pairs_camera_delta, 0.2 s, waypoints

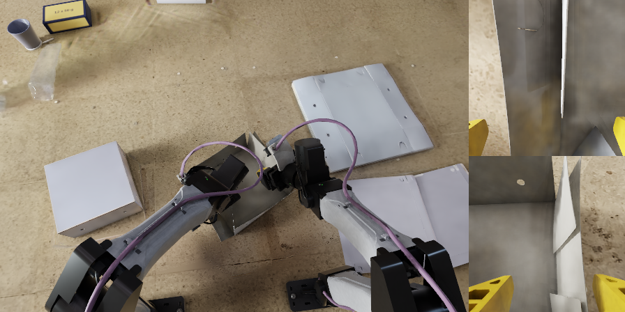R 105 27 793, -44 -21 88, 80 -53 28, 60. L -66 134 760, -11 24 96, 79 -56 23, 93. Camera 806, 0 -41 -91

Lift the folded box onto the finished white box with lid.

R: grip=+1 | L: position x=+14 y=-8 z=+2 rotation rx=+0.2 ry=+0.4 rz=+0.6 grip=+1
